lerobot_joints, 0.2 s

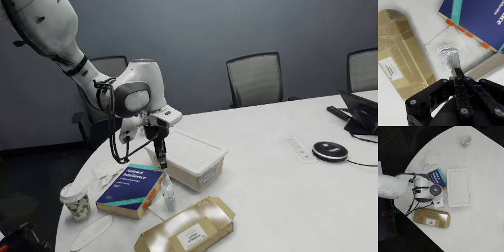R joints -7 28 -3 -122 0 152 36, 567 -92 189, 0 0 -100, 73 68 1, 0. Camera 124 -536 636, 72 52 -45, 54 -84 -10
{"j1.pos": -6.7, "j2.pos": 27.6, "j3.pos": -3.0, "j4.pos": -122.0, "j5.pos": 0.1, "j6.pos": 151.5, "j7.pos": 36.4, "grip.pos": 0}

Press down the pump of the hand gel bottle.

{"j1.pos": -6.9, "j2.pos": 30.3, "j3.pos": -2.9, "j4.pos": -122.4, "j5.pos": 0.3, "j6.pos": 154.1, "j7.pos": 36.3, "grip.pos": 0}
